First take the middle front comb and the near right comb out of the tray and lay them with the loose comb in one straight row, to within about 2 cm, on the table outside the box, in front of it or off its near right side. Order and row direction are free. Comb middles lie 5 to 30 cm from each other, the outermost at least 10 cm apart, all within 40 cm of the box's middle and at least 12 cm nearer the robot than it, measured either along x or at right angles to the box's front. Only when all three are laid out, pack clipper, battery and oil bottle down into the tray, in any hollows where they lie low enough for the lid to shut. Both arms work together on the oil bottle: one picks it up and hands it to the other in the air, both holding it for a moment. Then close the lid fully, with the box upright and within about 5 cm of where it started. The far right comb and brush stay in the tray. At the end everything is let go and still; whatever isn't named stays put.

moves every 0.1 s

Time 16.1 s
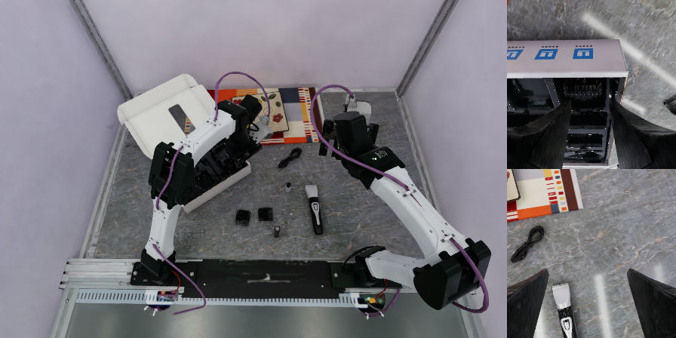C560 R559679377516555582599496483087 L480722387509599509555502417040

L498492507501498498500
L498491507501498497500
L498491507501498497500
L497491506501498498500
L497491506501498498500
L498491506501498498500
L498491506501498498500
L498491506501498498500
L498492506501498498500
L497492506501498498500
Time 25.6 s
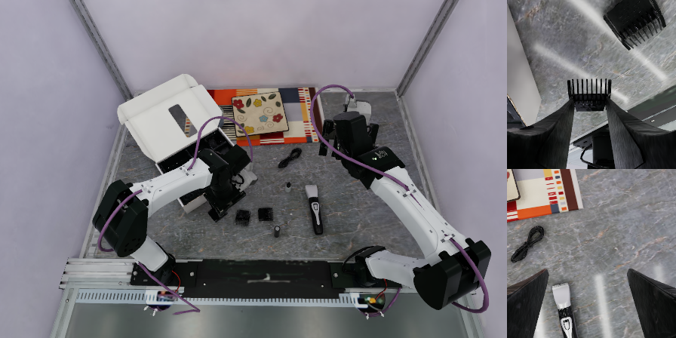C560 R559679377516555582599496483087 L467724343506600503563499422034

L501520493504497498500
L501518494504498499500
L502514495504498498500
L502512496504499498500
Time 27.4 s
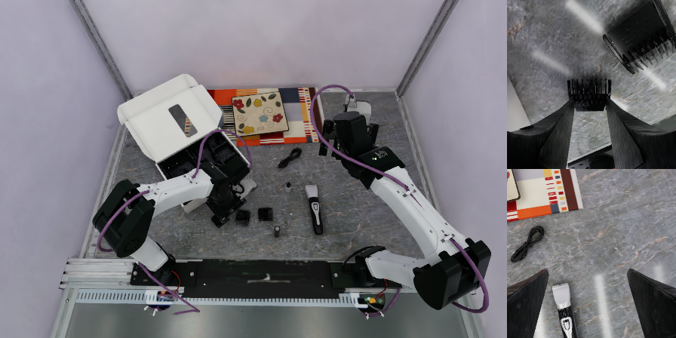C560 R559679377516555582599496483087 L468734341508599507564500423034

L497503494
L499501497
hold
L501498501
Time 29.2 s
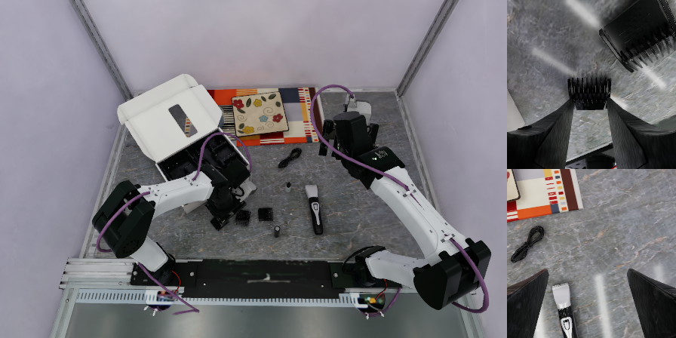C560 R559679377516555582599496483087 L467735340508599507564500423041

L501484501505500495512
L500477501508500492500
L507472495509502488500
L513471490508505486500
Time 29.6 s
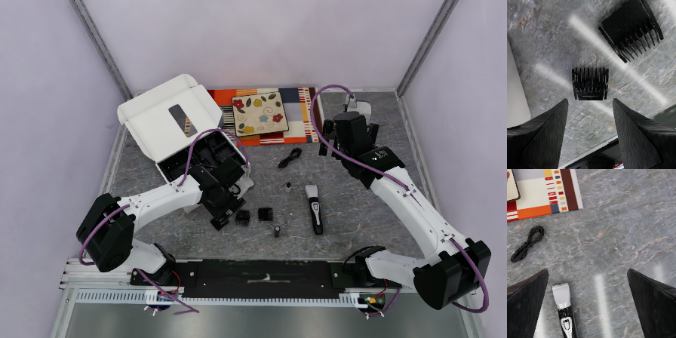C560 R559679377516555582599496483087 L468728341516598515564501423048

L521474486508507484500
L525477483507508481500
L528483483508508479500
L530485485509508477500
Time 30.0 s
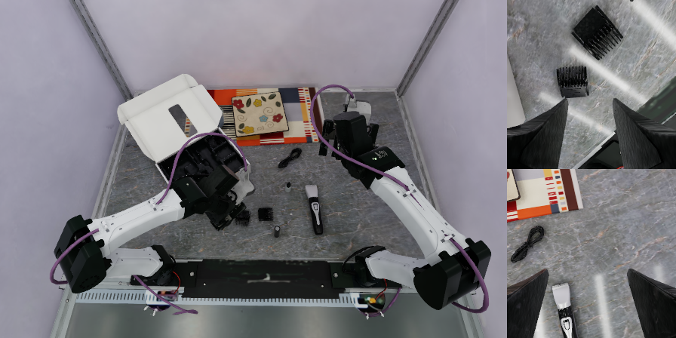C560 R559679377516555582599496483087 L474719336535590524557500418048

L533489488510508476500
L534491490510508475500
L535493492511508475500
L536492493512508474500
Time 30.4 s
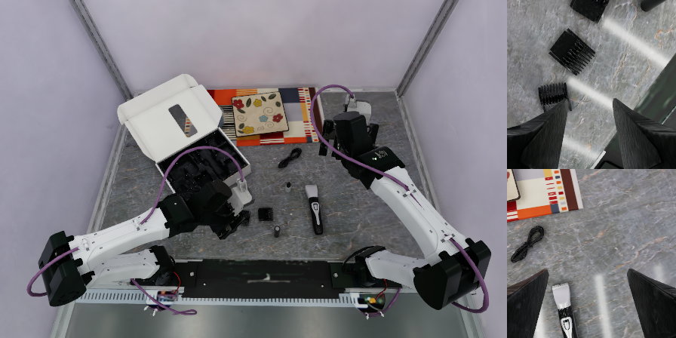C560 R559679377516555582599496483087 L481717331555579529550498413048

L537492494512508473500
L538490495513507472500
L538489495514507471500
L539486495514507470500
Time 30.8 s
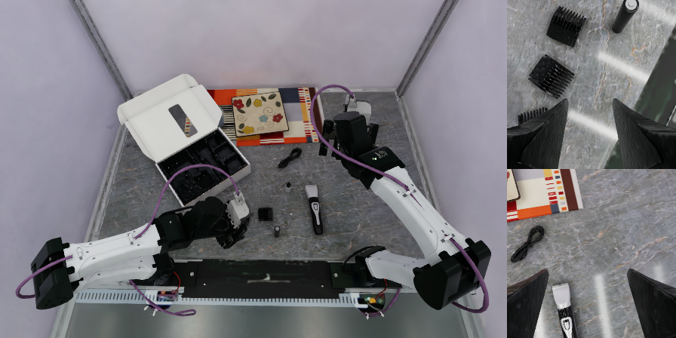C560 R559679377516555582599496483087 L488719326572562531541497409048

L540485497515507470500
L541484499516506469500
L540485501514504472500
L536487504512503476500
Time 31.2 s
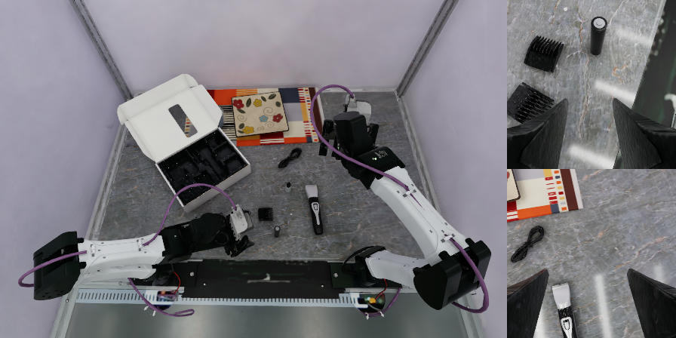C560 R559679377516555582599496483087 L496723322585544529533499406048

L533483507511502478500
L529480508510501480500
L525480506509501482500
L520479505508501484500
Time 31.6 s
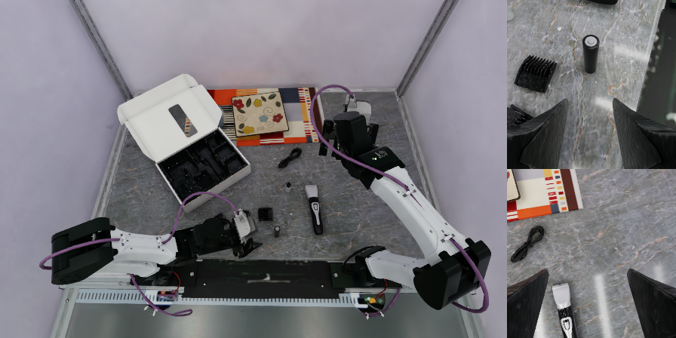C560 R559679377516555582599496483087 L502724323589534530532499405048

L516482505507500487500
L513486505505500490500
L512491505505500492500
L511495504504501494500
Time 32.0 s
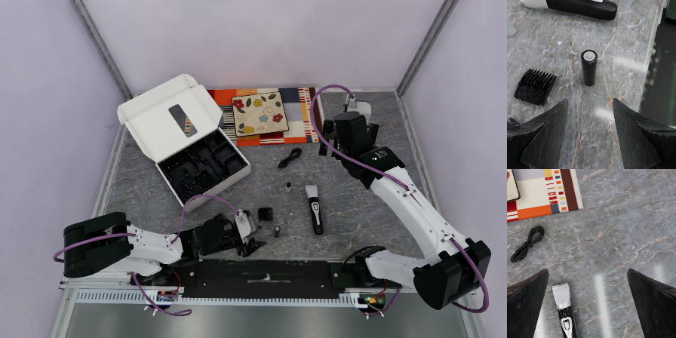C560 R559679377516555582599496483087 L505723324591528531532500405048

L509495504504500495500
L507493503504500495500
L506490503504500495500
L505492502503501496500
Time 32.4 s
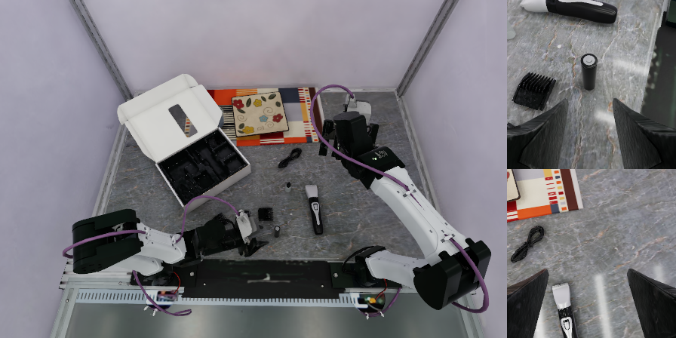C560 R559679377516555582599496483087 L506722324592526531532500405048

L504494502503501497500
L503495502503501497500
L503495503503500497500
L503495503503500497500
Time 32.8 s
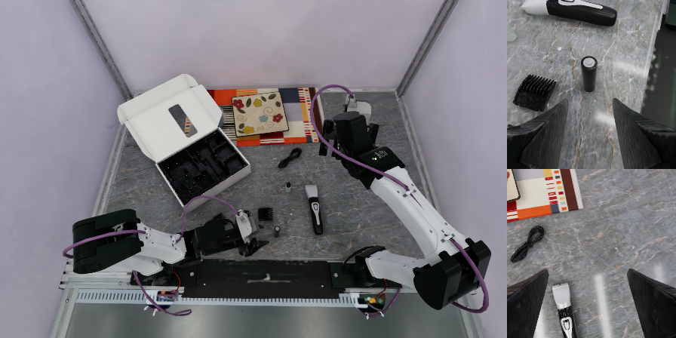C560 R559679377516555582599496483087 L506722324592525531532500405048

L502497503503500498500
L502497503502500498500
L502497503
L502498503
L502498503
L502498502
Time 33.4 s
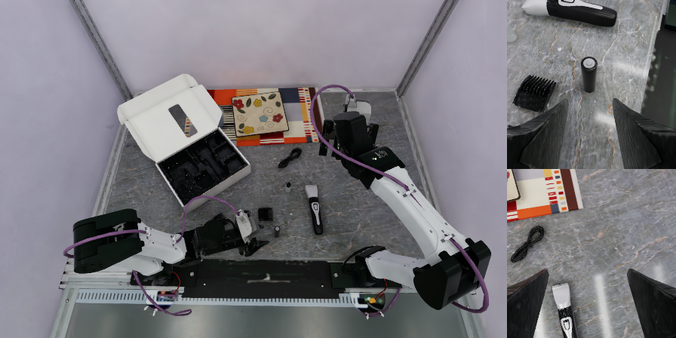C560 R559679377516555582599496483087 L506722324592525531532500405048

L502497503502500498500
L502497503502500498500
L502497503502500498500
L502497503502500498500
L502497502502500498500
L501497502
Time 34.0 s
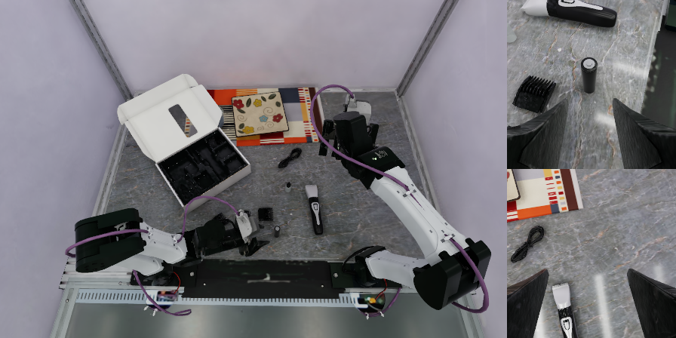C560 R559679377516555582599496483087 L506722324592524531532500405048

L501497502
L500497502
L500498502
L500498502
L500498502
L500498501
L507502504500500501500
L515506506499500503500
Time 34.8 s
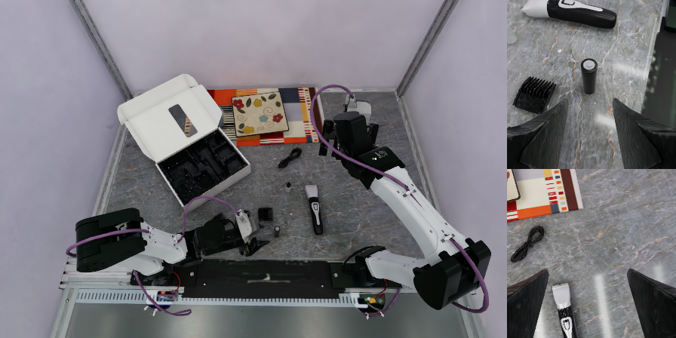C560 R559679377516555582599496483087 L507723324592525531532500405048

L515505507
L520499508
L520495508500500499500
L520497508
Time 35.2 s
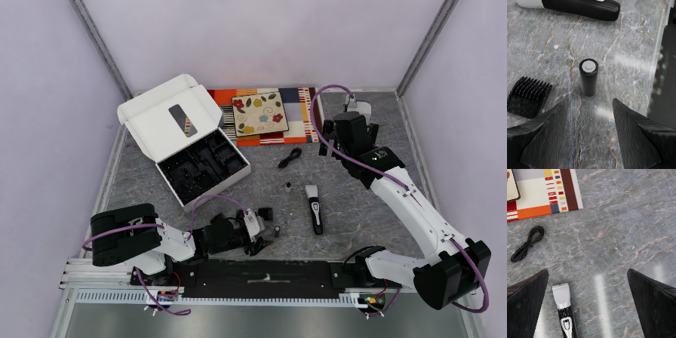C560 R559679377516555582599496483087 L510726325591529531532500405048

L520495508
L518495507501500499500
L517494507
L515491506
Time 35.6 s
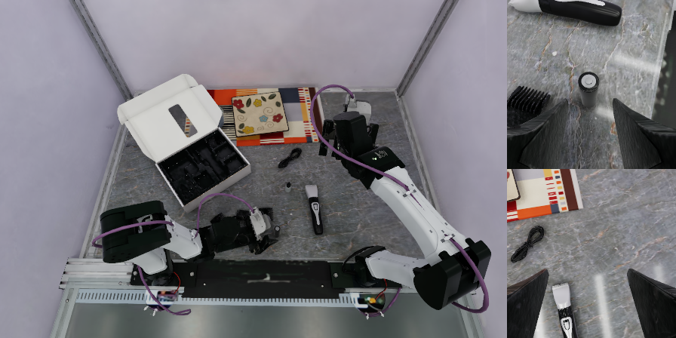C560 R559679377516555582599496483087 L514727326590530531532500405048

L513494507
L513496507
L513496507
L512493506
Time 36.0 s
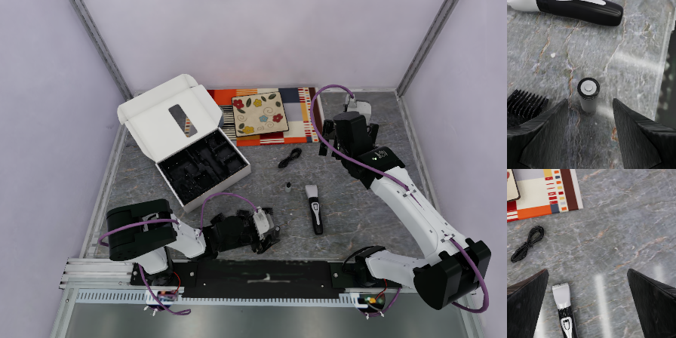C560 R559679377516555582599496483087 L515728327590531530532500405048

L510490505501500497500
L509490505501500497500
L509490505501500497500
L509490504501500497500
L509490504
L508491504
L508491504
L508491504
L508491504
L508491504
L508491504
L508491504
L508491505
L508491505
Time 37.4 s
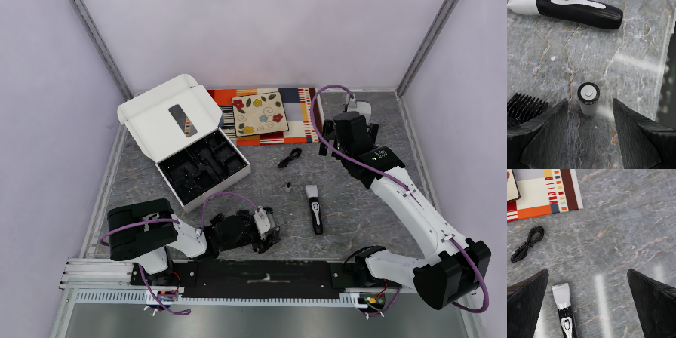C560 R559679377516555582599496483087 L516727327590530531532500405048

L507492504
L505495502
L505495502
L505495502
L505495502
L505495502
L505495502
L504496501
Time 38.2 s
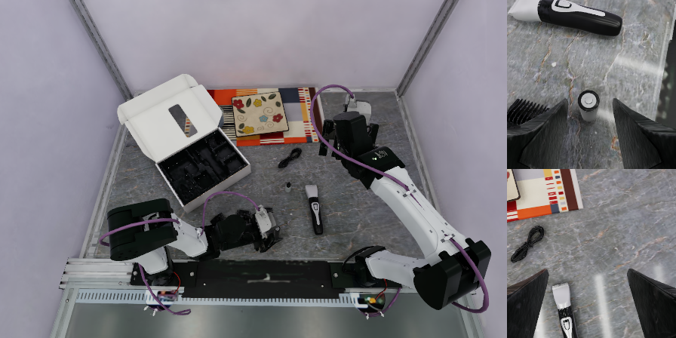C560 R559679377516555582599496483087 L517726328591529531532500405048

L502498501
hold
hold
hold
R500500500500500500471 L500500500500500500460
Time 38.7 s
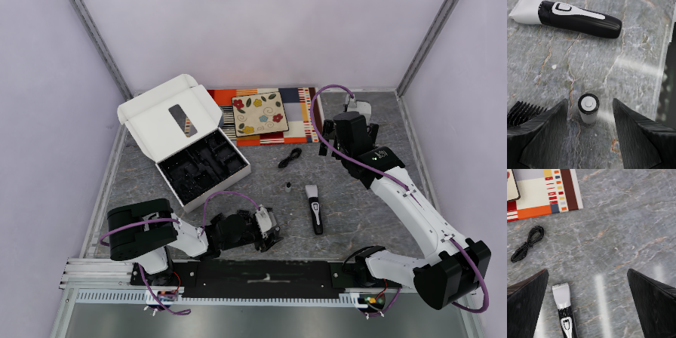C560 R559679377516555582599496483082 L517725328591529531532500405042

R500500500500500500471 L500500500500500500460
R500500500500500500480 L500500500500500500464
L500500500500500500483
L500500500500500500483
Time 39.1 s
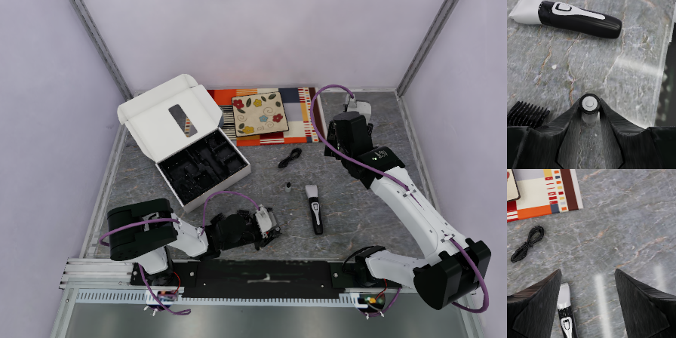C560 R559679377516555582599496483058 L518725328591529531532500405018

L500500500500500500483
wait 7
L500496500500500499490
L500492500501500498490
L500482500502500495490
L500472500503500492490
L490465507501499496490
L480464514498499503490
L473473517496498509490
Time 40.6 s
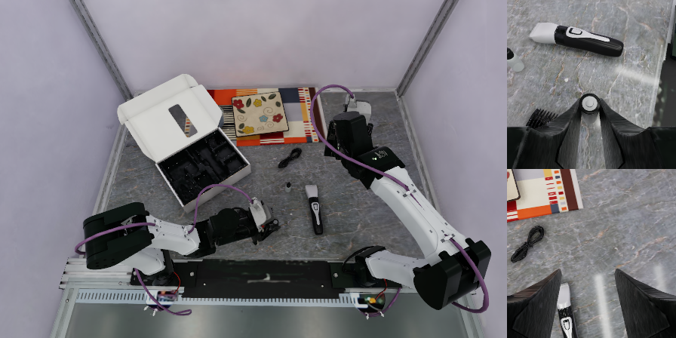C560 R559679377516555582599496483058 L515713332592522534535499406018

L470481517494499514490
L467495513492501520490
L462502512490501523490
L469506505491502519490
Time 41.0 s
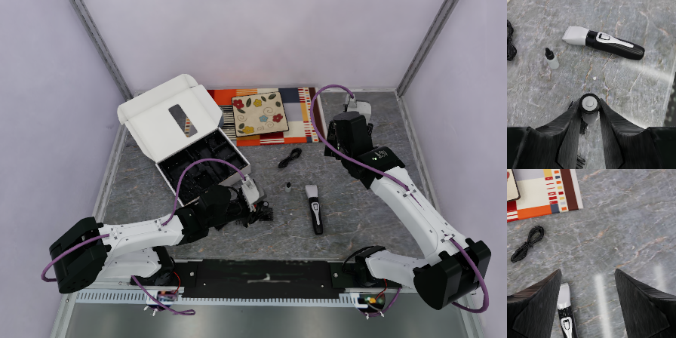C560 R559679377516555582599496483058 L508705340588530537539500408018

L468506504491503519490
L465508506490502520490
L461504512490501520490
L458501516491500519490
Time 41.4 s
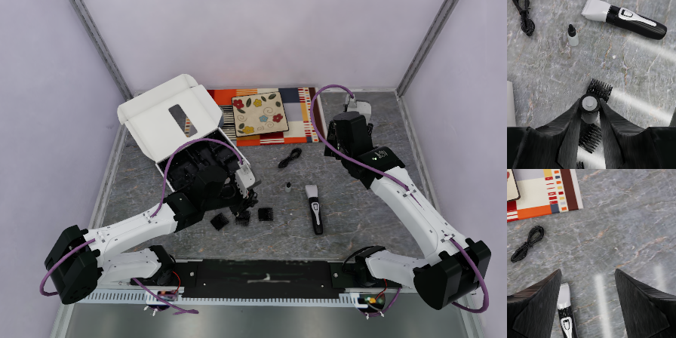C560 R559679377516555582599496483058 L498703348580548537542499409018

L457505512490501520490
L459510509490501520490
L459514509489501521490
L458516509488501521490
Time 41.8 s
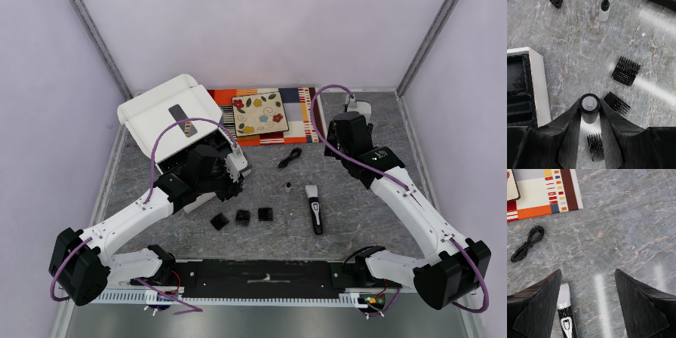C560 R559679377516555582599496483058 L486703356569562537547502412018

L459514509488501519490
L459512510489500519490
L459511510489501518490
L461510509489501518490
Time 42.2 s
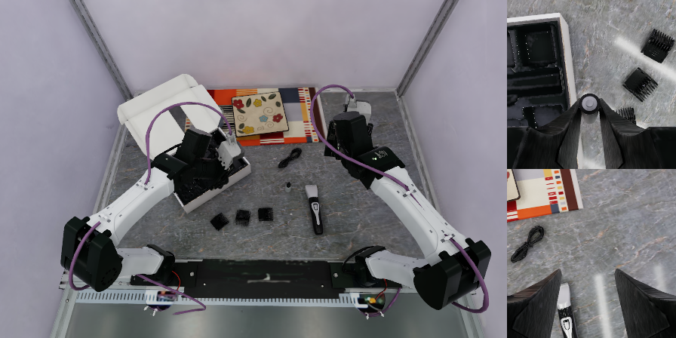C560 R559679377516555582599496483058 L476705363557574535550503413018

R497506494500499501500 L459509511489500518490
R494512488501497502500 L458509511489499519490
R491517484501496503500 L457509511490499519490
R486520478502494505500 L456509511490498520490
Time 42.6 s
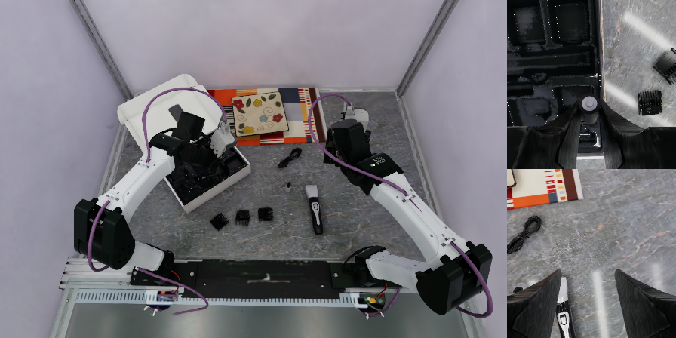C560 R558685373514557581599495486058 L463706372543585531553505415018

R482520476504494508500 L456509509489498520490
R479524474505493510500 L456507510489498520490
R484516482504495509500 L467506503491499515490
R483515483504496509500 L466506502491499515490
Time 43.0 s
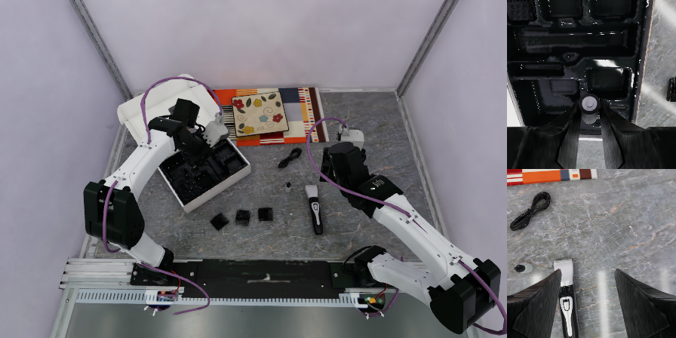C560 R555692364506556582600500493058 L453707379529591528555508417018

R481516482504496510500 L465506502490498516490
R478526475503494510500 L460504509489497518490
R485519481503496508500 L466505505490497515490
R487518483504497508500 L465506502489498516490
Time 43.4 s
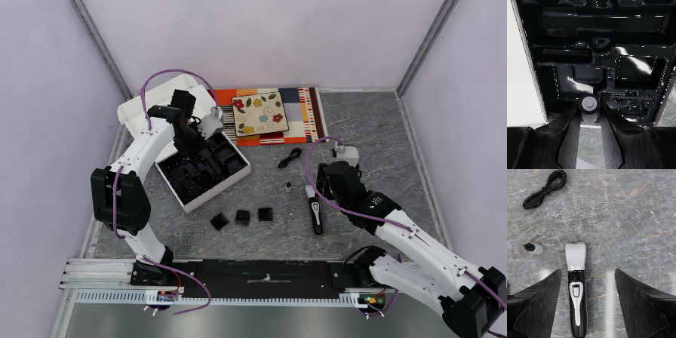C560 R550700357496556583600506501058 L444708386517595525557511419018

R486520484504498509500 L464507501488498516490
R484527479504497508500 L461506506488498517490
R489520485503499507500 L467506502489498514490
R493517492504501506500 L473512496488499513490
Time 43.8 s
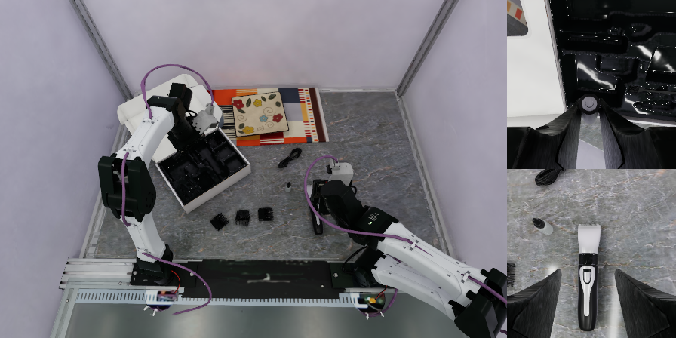C560 R545708349487555582599511508058 L435710392505598521558514420018

R496515498504503506500 L480515493487500511490
R497519499503503504500 L484517494487500510490
R497517499503502504500 L484517494487500509490
R497511501503502504500 L485514492488500508490
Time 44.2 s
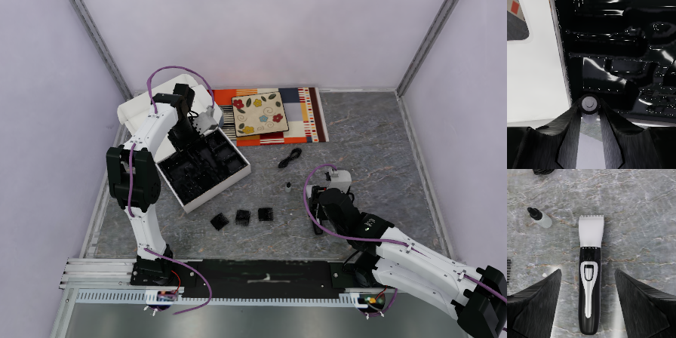C560 R544715348486555583599512508058 L432716394498599514558512419018

R497509501504502504500 L486509491490500507490
R497505501503502503500 L489505490491500506490
R498504502503503503500 L491505488491500505490
R499504503503503503500 L493506487491500504490
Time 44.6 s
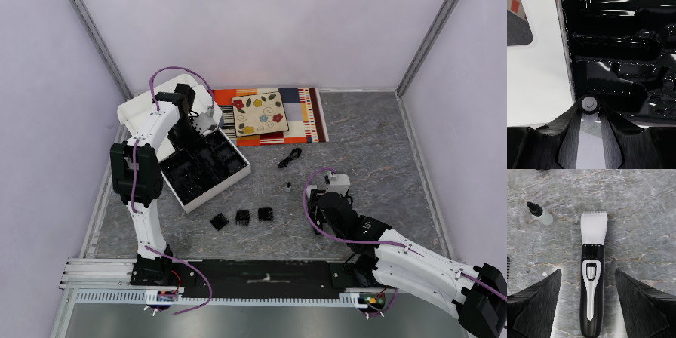C560 R544717347485553583599514509058 L431718396496599511558512419018

R501507503503503502500 L493509487490500504490
R501509502502503501500 L493510487490500504490
R501506502502503501500 L493507487491500504490
R500502503502503502500 L494504486492500503490
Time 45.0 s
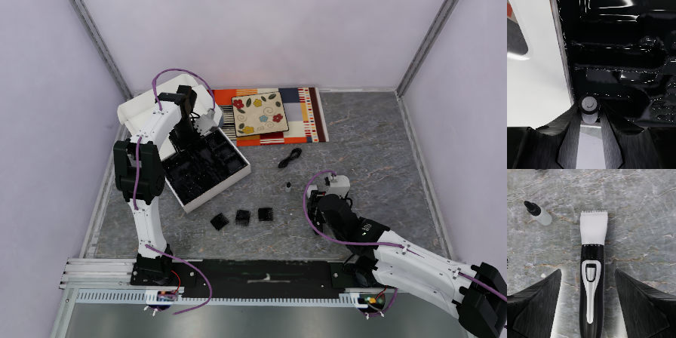C560 R543719347484552584598515509058 L430721396495600508558510419018

R500500502502502502500 L494500486493500503490
R501501502 L494499486493500503490
R502502501 L494499486493500503490
R502502501 L494499486493500503490
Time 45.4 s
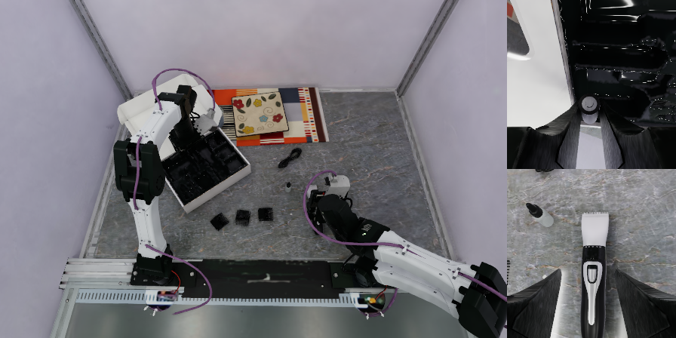C560 R543719348484552584598516509058 L430721396495600509558510419018

R502502501 L494500485493500503490
R502502501 L494501485493500503490
R502502501 L494501485493500503490
R502502501 L494501485493500503490
R502502501 L494501485493500503490
R502502501 L494501485493500503490
R502502501 L495501486493500503490
R501501501 L496501489495501502490
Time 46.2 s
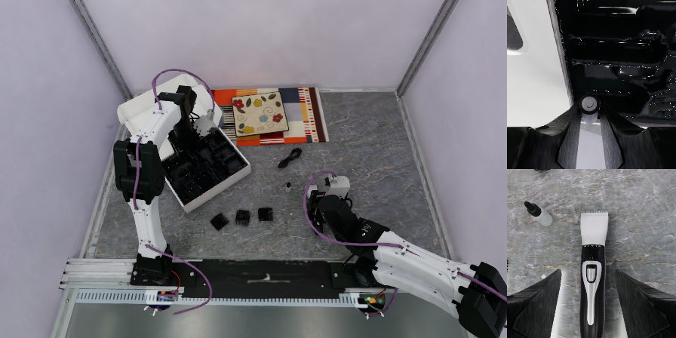C560 R543719348484552584598516509058 L430720395494600506558509419018

L497501492496501501490
L498501495
L499501496
L499501496
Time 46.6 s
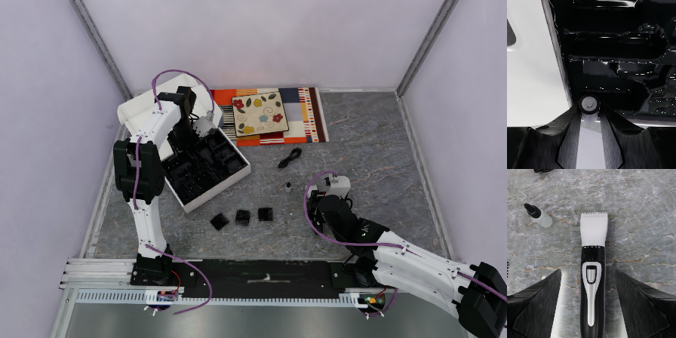C560 R544719348485551585598516508058 L429720394493600505558508419018

L500501497
L500501497
L500501497
L500501497
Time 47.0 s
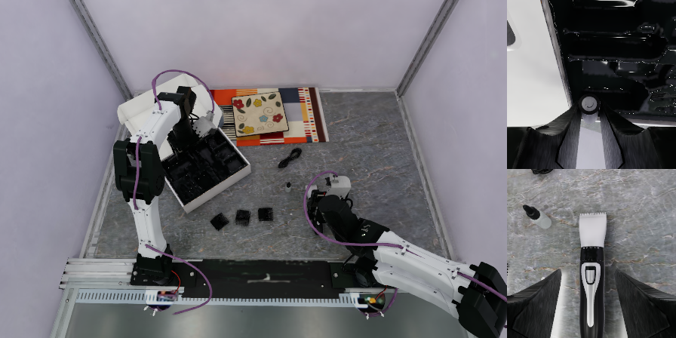C560 R544719348485551585598516507058 L429720394493600504558508419018

L500501497
L500501497
L500501497
L500501498
L500501498
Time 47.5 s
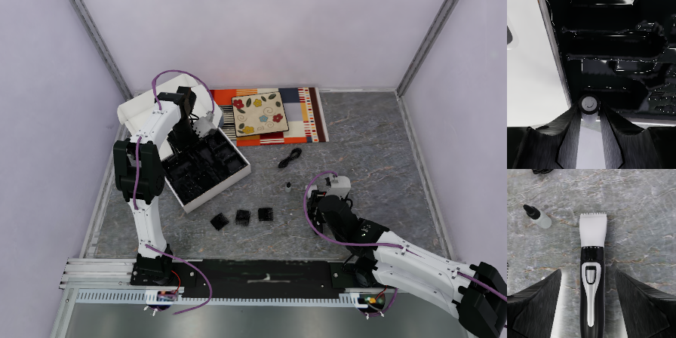C560 R544719348485551585598516507058 L429720393493600504557507418018

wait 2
R499507500496499496500 L500508499497500501490
R497515499493499492500 L500516499495500501490
R497514499494499493500 L500515499496500501490
R496510500494499493500 L501515500496500501490
